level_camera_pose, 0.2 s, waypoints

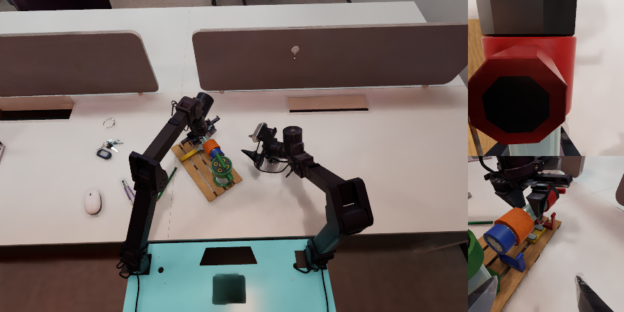R 46 826 502, -84 34 41, 44 -1 90, 66. L -126 885 561, 6 99 14, 81 -13 58, 34. Camera 968, -1 88 48, 100 1 0
R511707375416534541544499590066 L468721390506599514581487558034

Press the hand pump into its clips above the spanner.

R511707376416534541544499590066 L468721391505598517580486559000
